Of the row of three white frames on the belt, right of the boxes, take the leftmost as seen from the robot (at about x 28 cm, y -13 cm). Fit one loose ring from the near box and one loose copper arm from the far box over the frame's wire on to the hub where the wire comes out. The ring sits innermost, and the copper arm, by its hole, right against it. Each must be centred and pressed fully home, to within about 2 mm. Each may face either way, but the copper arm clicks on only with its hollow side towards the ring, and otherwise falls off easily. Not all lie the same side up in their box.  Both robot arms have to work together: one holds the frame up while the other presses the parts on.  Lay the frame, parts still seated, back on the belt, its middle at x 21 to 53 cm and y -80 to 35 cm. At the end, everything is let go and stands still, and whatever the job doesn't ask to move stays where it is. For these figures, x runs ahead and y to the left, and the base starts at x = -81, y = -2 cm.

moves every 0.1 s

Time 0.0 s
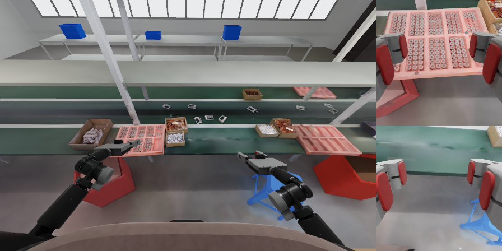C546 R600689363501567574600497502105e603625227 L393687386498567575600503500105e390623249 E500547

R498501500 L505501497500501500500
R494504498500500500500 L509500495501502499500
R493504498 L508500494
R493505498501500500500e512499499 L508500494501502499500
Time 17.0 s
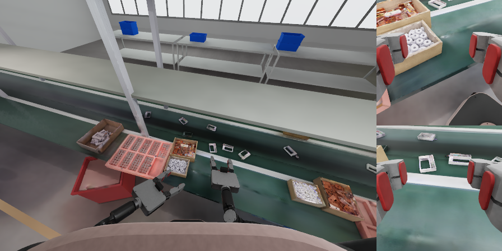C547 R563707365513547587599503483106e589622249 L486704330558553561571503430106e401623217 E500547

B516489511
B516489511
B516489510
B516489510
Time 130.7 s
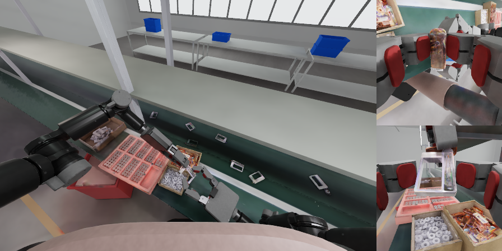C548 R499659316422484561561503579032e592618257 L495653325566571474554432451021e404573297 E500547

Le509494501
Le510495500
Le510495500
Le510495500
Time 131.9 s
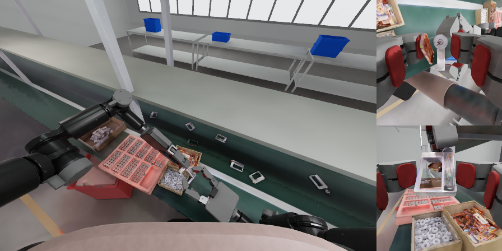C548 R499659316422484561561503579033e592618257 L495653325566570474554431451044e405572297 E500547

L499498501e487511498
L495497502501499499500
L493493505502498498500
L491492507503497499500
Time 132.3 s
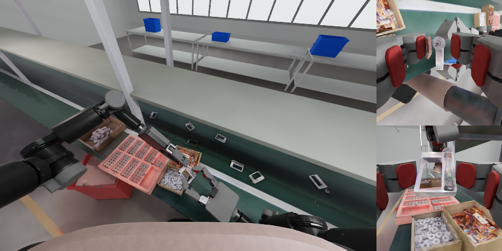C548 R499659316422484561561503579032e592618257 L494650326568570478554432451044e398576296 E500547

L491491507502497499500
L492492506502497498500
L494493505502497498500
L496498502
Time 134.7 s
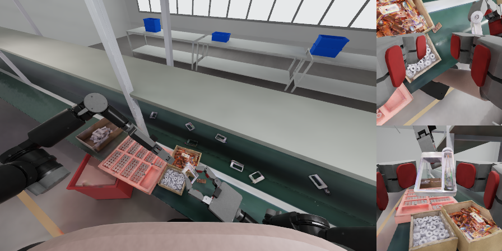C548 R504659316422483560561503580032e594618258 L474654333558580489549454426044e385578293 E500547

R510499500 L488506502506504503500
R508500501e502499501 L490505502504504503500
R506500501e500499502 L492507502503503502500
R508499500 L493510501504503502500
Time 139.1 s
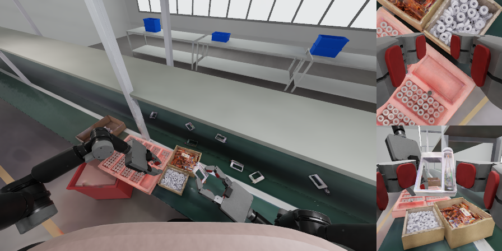C548 R516659316422484560561502579032e595617260 L455688336539592510524501403044e378599278 E500547

L498502500501501500500
L499502500
hold
hold
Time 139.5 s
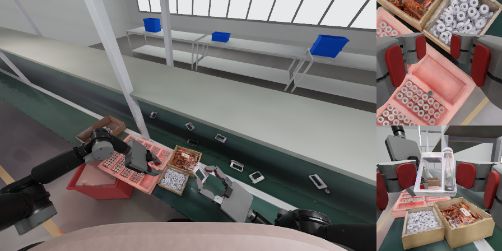C548 R516659316422484560561502579032e595617260 L455689336539591510523501403044e378600278 E500547

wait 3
B498496494
B497492488
B495488484
B494485482
B494484480
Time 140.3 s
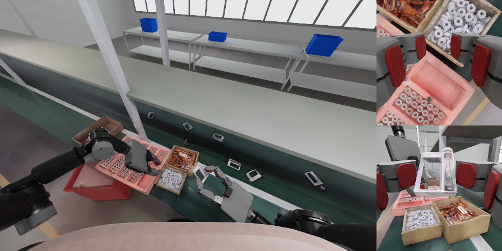C546 R519662319422484560561502579032e598621263 L458692339539591510523501403044e381603281 E500547

B494484479
B495484479
B495484479
B495484480
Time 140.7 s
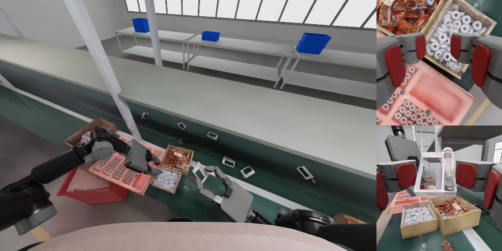C546 R514657320422484560561502579032e593616264 L452687340539591510523501403044e376598282 E500547

B495484480
B495484480
B495484479
B494484479
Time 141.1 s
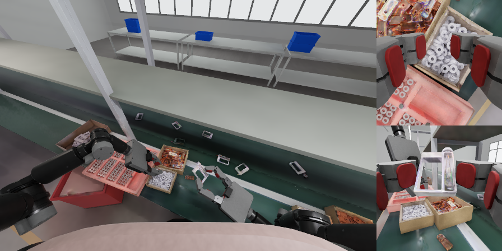C547 R516660317422484561561502579032e595619260 L455690337539591510522501403044e378601279 E500547

B494484479
B494484479
B495484480
B495484480
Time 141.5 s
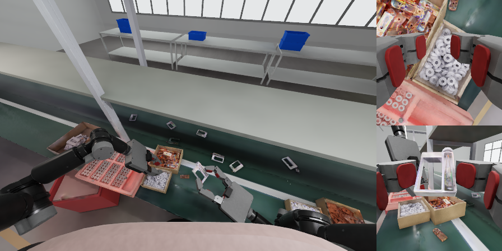C546 R518659317422484560561502579033e597617261 L457689337539591510523501403044e381600278 E500547

B495484480
B494484480
B494484479
B494484479
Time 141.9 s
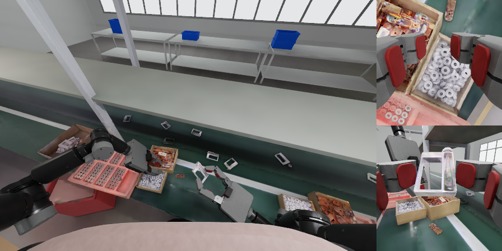C547 R520665312422484561561502579033e599624256 L459695332539591510523501403044e382606274 E500547

B494484479
B494484479
B494485479
B493485480
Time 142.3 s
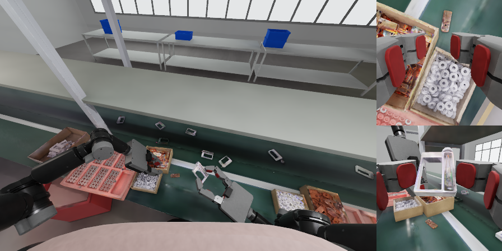C547 R519661316422484561561502579033e598620259 L458691336539591510522501403044e381603278 E500547

B493485480
B493485480
B493484479
B493484479
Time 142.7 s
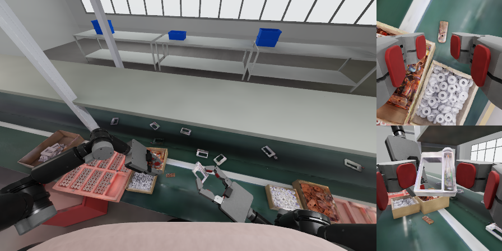C547 R516662317422484561561502579033e594620260 L455692337539591510522501403044e378603279 E500547

B493484479
B492485479
B492485480
B492485480
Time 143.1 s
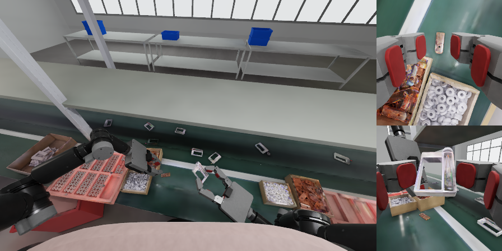C547 R515661316422484560561502579033e594620259 L454691336539591510523501403044e377602277 E500547

B493485480
B493484480
B493484479
B494488485
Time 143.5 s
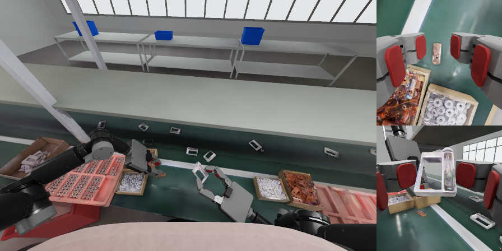C547 R521661318422484560560502580033e600620262 L460691337539591511523501403044e383602278 E500547

B496493490
B498497495
hold
hold
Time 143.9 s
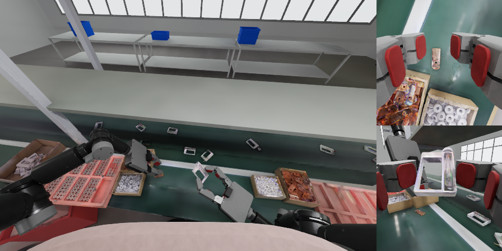C547 R522665316422484560561502579033e601624260 L460695336539591510523501403044e384606277 E500547

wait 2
L500504500
L500509500
L500512501500501501495
L500513501500501501495
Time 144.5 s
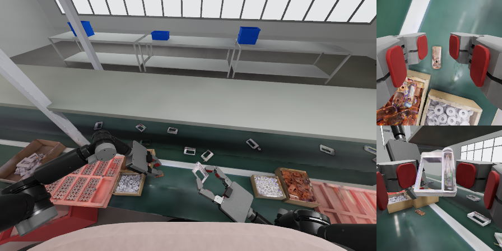C547 R522665316422484560561502579033e601624260 L460699336538592510522502403039e385607277 E500547

L501513501
L501511501500501501500
L501511500
L501512500
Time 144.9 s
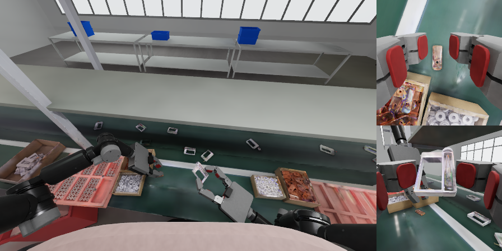C547 R522665316422484560561502579033e601624260 L460705337538592510521502402039e387608277 E500547

L500511501
L500509501500501501500e509504499
L500508500e509504499
L502506500
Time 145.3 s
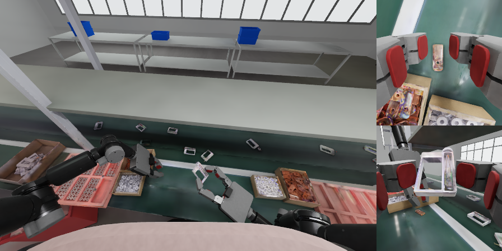C547 R522665316422484560561502579033e601624260 L461709337537592510520502402039e389609277 E500547

L501506500
L500506501
L500506501
L500505500
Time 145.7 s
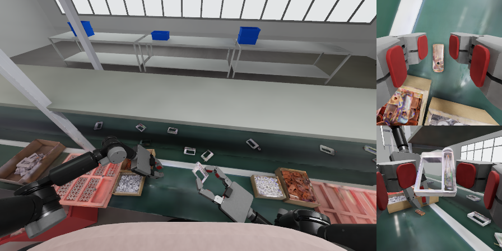C547 R522665316422484560561502579033e601624260 L461711337537592510520502402039e391610277 E500547

L500504500499501501500
L500504500
L501504501
L501504501
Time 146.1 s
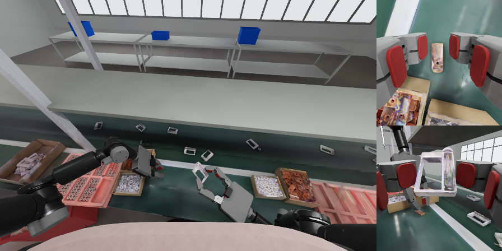C547 R522665316422484560561502579033e601624260 L461713337536593508519501402039e392609277 E500547

L500503500
L500502500
L500502500
L500502500
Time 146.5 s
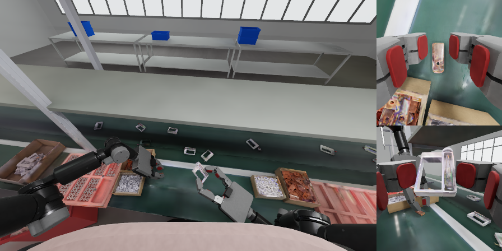C547 R522665316422484560561502579033e601624260 L461714337536593509519502402039e393609278 E500547

L500502500
L500502500
L500502501
L500502501
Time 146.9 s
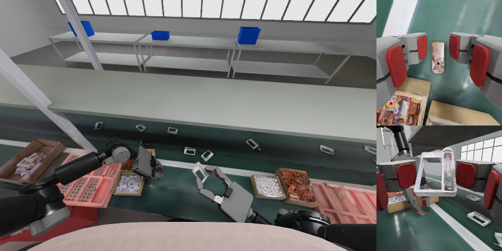C547 R522665316422484560561502579033e601624260 L461716337536593508519502402039e393610278 E500547

L501502500
L501502500
L500502500
L500502500
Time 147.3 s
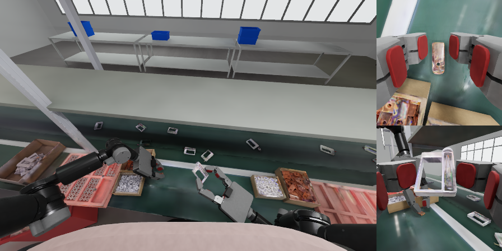C547 R522665316422484560561502579033e601624260 L461716337536593508519502402039e394610278 E500547

hold
hold
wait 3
L500501500
L500502501
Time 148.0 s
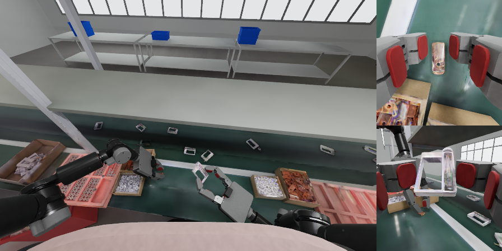C547 R522665316422484560561502579033e601624260 L461717337536593508519502402039e394610278 E500547

L500502501
L500502501
L500502500
L500502500
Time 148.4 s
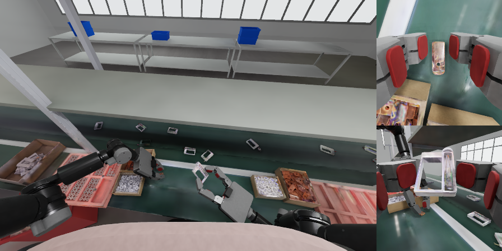C547 R522665316422484560561502579033e601624260 L461718337536593508519501402039e394610278 E500547

L500502500
L500501500
L500502500
L500503500
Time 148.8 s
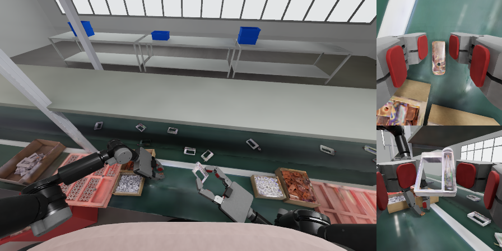C547 R522665316422484560561502579033e601624260 L461719338536593508519502402039e395610278 E500547

hold
L500501500
L500502500
hold
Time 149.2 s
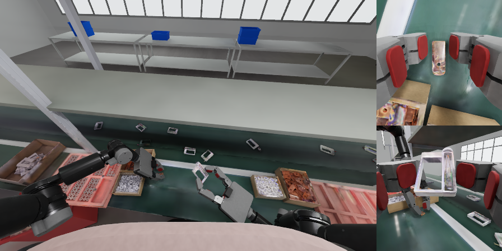C547 R522665316422484560561502579033e601624260 L461720338536593508519501402039e395610278 E500547

L500501500
L500502500
hold
L500501500
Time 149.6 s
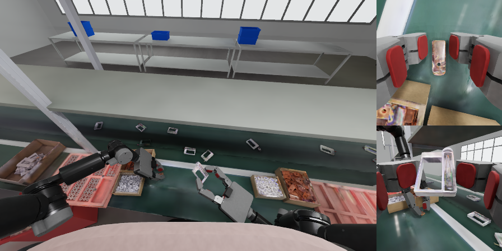C547 R522665316422484560561502579033e601624260 L461720338536593508519501402039e395610278 E500547

L500502500
hold
L501501500
L501502500
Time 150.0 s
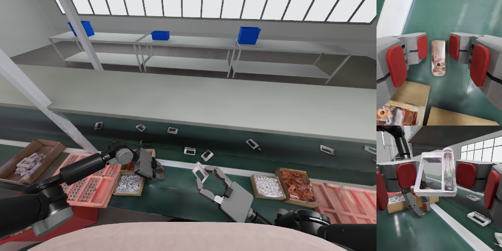C547 R522665316422484560561502579033e601624260 L461721338536593508519501402039e396610278 E500547

hold
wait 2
L500499500
L500498500
hold
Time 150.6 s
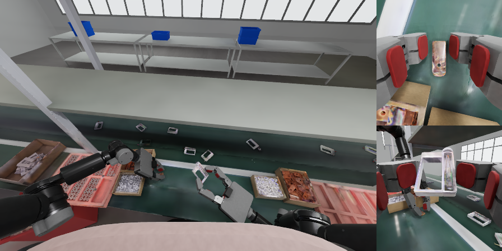C547 R522665316422484560561502579033e601624260 L461721338536593509519502402039e396610278 E500547

hold
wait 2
L500500500500500500481
L500501500500500500481
L500501500
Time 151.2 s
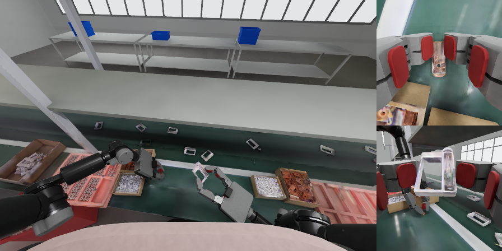C547 R522665316422484560561502579033e601624260 L461721338536593508519502402021e396610278 E500547

L500501500
hold
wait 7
L500500500500500500495
L500500500500500500495
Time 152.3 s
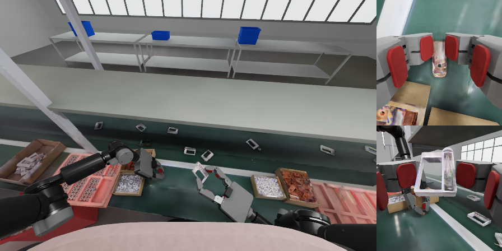C547 R522665316422484560561502579033e601624260 L461721338536593508519502402017e396610278 E500547

hold
hold
hold
hold
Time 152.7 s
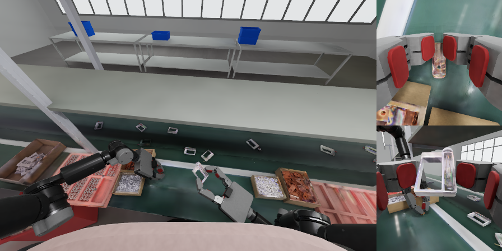C547 R522665316422484560561502579033e601624260 L461721338536593509519502402016e396610278 E500547

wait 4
L501499500
L502499500
L504499501500499500500
L505500501
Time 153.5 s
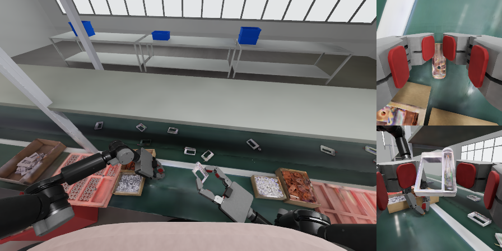C547 R522665316422484560561502579033e601624260 L462721338536593509520502402016e397610278 E500547

L508500502500496500500
L509499503500493500500
L511499502500489500500
L514499503500486500500
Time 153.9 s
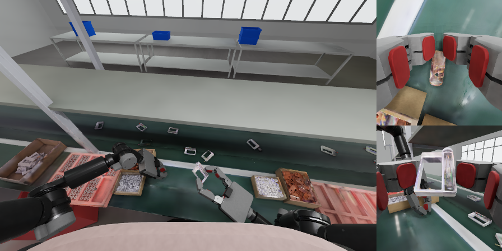C547 R522665316422484560561502579033e601624260 L466721340534593514534502406017e399613276 E500547

L514500503500485499500
L514502504500485499500
L509503501500492500500
L509502501500492500500
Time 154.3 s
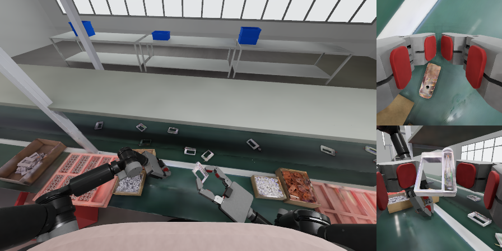C547 R522665316422484560561502579033e601624260 L471721341531593521551502414016e403616272 E500547

L510502504500488500500
L510502503500490500500
L510501502500491500500
L509502502500491500500
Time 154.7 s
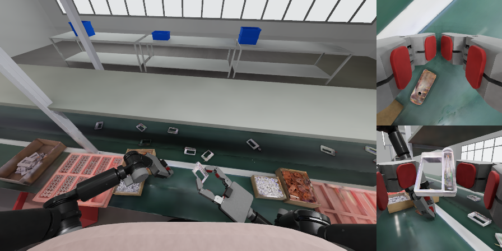C547 R522665316422484560561502579033e601624260 L474722343528593526563503423016e409618269 E500547

L509502503500491500500
L510504501499490499500e518503493
L508500500500493499500
L515506498498488498500e523503491
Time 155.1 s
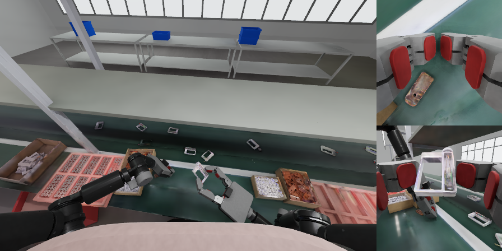C547 R522665316422484560561502579033e601624260 L476722345524593529572503430016e413619267 E500547

L510502500499493500500e518501494
L512503495498492498500e513501496
L507502498500494500500
L505501499500496500500
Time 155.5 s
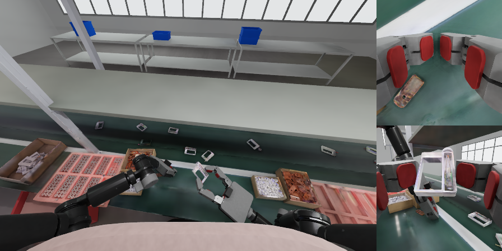C547 R522665316422484560561502579033e601624260 L478722345522593531578503437016e418619266 E500547

L507503497499495499500
L509500504501496499500
L506504500499496500500
L511506499499493498500e509496503
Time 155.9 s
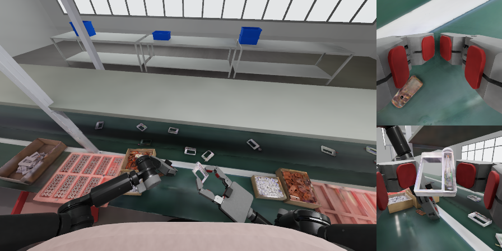C547 R522665316422484560561502579033e601624260 L479721346520593532580504440015e421619266 E500547

L512497507502495497500e504498502
L513509498498491497500e510496503
L507501499499496500500
L500500500500500500500
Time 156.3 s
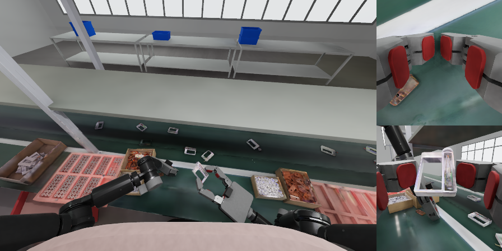C547 R522665316422484560561502579033e601624260 L480721346519592533583503444016e421619265 E500547

L500500500500500500500
L495504497
L496501498
Le499501499
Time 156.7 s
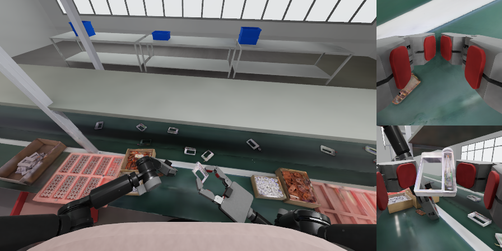C547 R522665316422484560561502579033e601624260 L478721345518593533583503445016e420619265 E500547

hold
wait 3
L500497500
L500494500
L498491499499503501500
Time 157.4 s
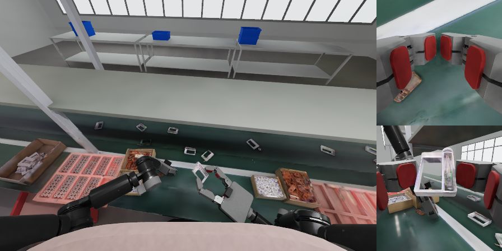C547 R522665316422484560561502579033e601624260 L478720344518593532583503444016e420619265 E500547

L496489498499505502500
L492492498498508502505
L489497496497512503505
L491498498498508503500
